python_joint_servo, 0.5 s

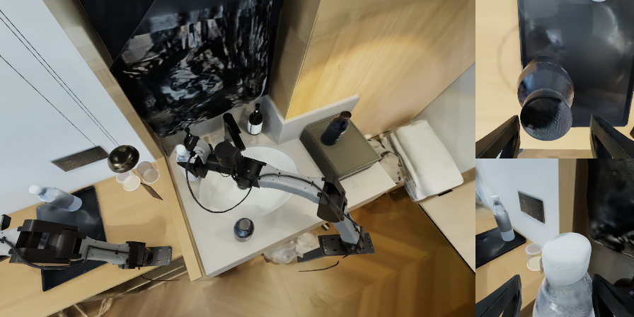R joints 64 127 114 3 -5 0, 285 205 185, 36 92 -18, 93 -37 -2, 60. L joints 90 105 104 -86 11 65, 34 745 87, 18 4 -98, 40 -91 3, 59. Camera -102 46 889, 46 -3 -89, -6 -100 0
right.servo_j([1.109, 2.216, 1.982, 0.054, -0.085, 0.000])
right.gripper.move(0.060)
left.servo_j([1.565, 1.834, 1.816, -1.508, 0.187, 1.141])
left.gripper.move(0.059)

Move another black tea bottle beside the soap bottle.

right.servo_j([1.085, 2.000, 1.826, 0.024, -0.169, -0.038])
left.servo_j([1.470, 1.699, 1.769, -1.583, 0.272, 1.188])
left.gripper.move(0.060)
